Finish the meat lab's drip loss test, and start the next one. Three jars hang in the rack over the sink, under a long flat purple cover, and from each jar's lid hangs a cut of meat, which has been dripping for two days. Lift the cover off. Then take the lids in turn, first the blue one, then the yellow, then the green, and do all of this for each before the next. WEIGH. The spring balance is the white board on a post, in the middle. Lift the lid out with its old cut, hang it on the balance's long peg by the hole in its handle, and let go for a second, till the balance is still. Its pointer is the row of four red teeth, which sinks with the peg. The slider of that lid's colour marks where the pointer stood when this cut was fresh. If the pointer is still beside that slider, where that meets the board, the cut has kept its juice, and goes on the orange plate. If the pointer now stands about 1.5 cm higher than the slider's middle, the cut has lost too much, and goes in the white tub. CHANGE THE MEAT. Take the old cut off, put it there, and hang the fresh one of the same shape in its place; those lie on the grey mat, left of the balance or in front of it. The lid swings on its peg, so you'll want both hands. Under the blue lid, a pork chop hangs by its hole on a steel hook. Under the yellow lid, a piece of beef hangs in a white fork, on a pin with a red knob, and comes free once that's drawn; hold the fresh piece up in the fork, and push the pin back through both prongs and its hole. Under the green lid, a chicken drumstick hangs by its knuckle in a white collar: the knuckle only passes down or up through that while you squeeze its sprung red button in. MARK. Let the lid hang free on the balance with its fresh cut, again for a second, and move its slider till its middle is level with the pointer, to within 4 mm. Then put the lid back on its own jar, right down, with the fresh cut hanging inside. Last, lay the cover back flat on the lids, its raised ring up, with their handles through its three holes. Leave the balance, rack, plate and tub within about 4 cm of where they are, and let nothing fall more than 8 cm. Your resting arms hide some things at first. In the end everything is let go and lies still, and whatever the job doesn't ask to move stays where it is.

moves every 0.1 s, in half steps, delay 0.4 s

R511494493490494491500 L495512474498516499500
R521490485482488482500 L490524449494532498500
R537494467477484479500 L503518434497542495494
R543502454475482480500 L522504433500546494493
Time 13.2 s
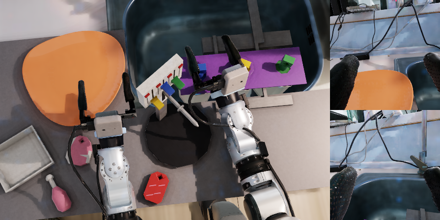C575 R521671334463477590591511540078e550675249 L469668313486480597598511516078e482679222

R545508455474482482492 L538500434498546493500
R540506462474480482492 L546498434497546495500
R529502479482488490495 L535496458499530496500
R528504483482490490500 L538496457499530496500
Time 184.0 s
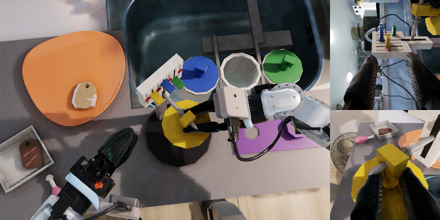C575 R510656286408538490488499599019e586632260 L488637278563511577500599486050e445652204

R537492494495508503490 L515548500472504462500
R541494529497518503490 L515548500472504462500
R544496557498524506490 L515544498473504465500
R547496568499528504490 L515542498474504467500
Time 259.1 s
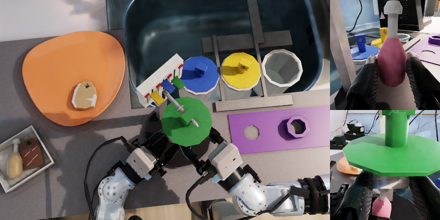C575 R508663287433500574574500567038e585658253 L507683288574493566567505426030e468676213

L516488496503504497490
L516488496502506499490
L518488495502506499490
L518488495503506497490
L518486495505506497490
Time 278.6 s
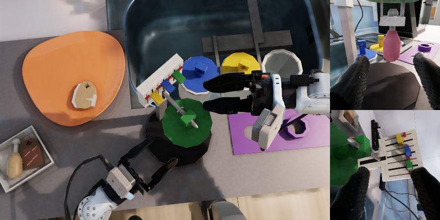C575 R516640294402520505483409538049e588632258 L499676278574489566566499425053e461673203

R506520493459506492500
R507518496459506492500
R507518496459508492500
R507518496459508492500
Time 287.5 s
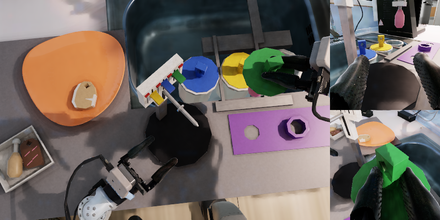C575 R546645310413537532535502594020e593624249 L499676278574489566566499425053e461673203

R546514541499538504490
R547518539499540504490
R546522534501540502490
R542522533501540502490
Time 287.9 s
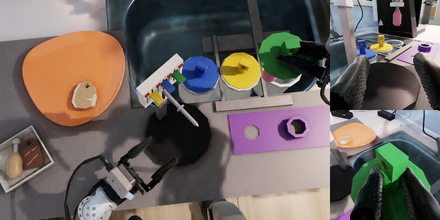C575 R553645317419536546550501586020e593624250 L499676278574489566566499425053e461673203

R541522531501538502490
R541520531501538504490
R540524528501536502490
R536528525503534503490
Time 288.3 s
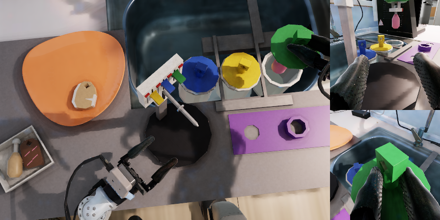C575 R560649324432537563568502573020e593625249 L499676278574489566566499425053e461673203

R526536518501524502490
R521540514501518502490
R514546508501510502490
R515548506504508501490
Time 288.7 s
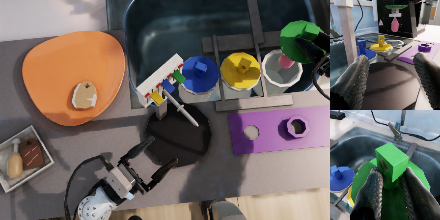C575 R567655329448536577583503555020e594627249 L499676278574489566566499425053e461673203

R513548504504506501490
R513540504504506499490
R515532505504506499490
R515518505
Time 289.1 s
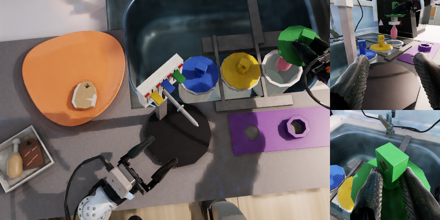C575 R567663330451537579586504551020e593629251 L499676278574489566566499425053e461673203

R515516505
R513516504
R512520501e501522496
R514516502e504522495
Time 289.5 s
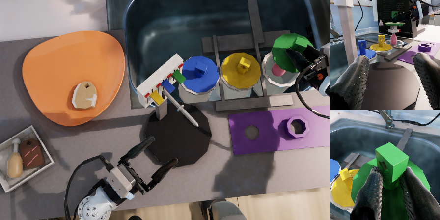C575 R567671330452536580587504550020e593634252 L499676278574489566566499425053e461673203

R511506505
R510498509507502498490
R512508503
R512506501
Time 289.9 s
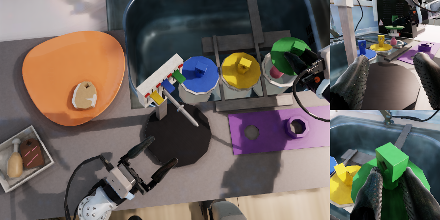C575 R568676329453537580587505549020e592637253 L499676278574489566566499425053e461673203

R512500501
R510498501
R510500501
R510500501
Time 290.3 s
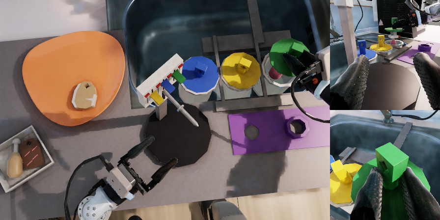C575 R568677330452535581587505549020e592639253 L499676278574489566566499425053e461673203

R510500501
R510500501
R510500501
R508498502
R508498502
R508498502
R506498500
R504498499
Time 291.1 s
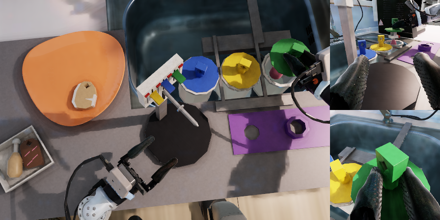C575 R568677330453535581587504549020e592639253 L499676278574489566566499425053e461673203

R504498501
R506498502
R506498502
R508498502
R506498502
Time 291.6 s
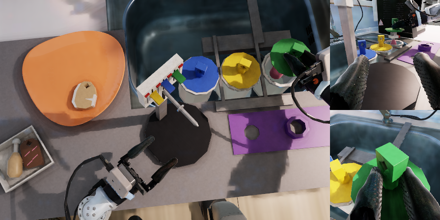C575 R568677330453535581587504549020e592640253 L499676278574489566566499425053e461673203

R506498502
R506498500
R506498500
R504498501
R504498501
R506498502
R504498501
R506520500
R508544500
R510554501
R512550501
R512542501
R513538500
R513524500
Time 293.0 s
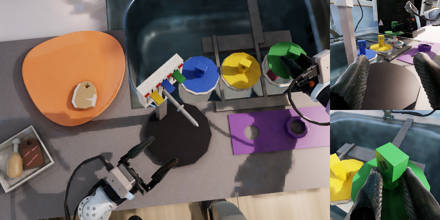C575 R568682330452534581587505549020e591643254 L499676278574489566566499425053e461673203

R513520500
R509520498
R507524496
R509520497
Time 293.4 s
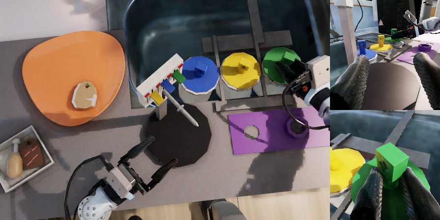C575 R568690331453534581587505549020e588649255 L499676278574489566566499425053e461673203

R509514498
R509512498
R507512496497500497521
R507512496497500497521
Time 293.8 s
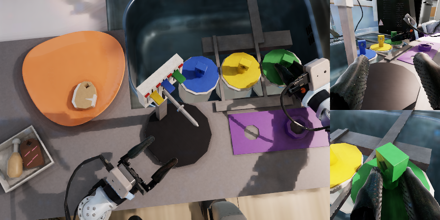C575 R568692331452533581587504549020e586651255 L499676278574489566566499425053e461673203

R506510495497500497514
R506508495
R506508495
R506508495
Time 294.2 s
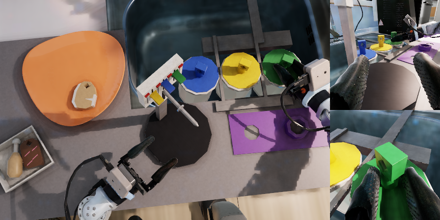C575 R568693331452533582587504549032e586652256 L499676278574489566566499425053e461673203

R506508495
R506500495
R506492495
R506496495
R503502497
R505504497
